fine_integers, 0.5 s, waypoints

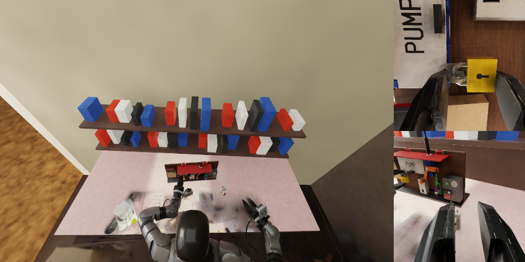R 236 -267 184, 84 53 -4, 53 -84 0, 21. L 391 105 85, 99 -13 0, 0 -1 -100, 42. Camera -69 12 1021, 70 1 -72, 4 -100 3
23569,-26673,18356,-19470,-5616,-18621,2072,39119,10456,8533,-11573,12983,-13139,4167

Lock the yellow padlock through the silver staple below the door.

23569,-26673,18354,-19468,-5610,-18626,2146,39010,10647,8331,-11588,12988,-13062,6018
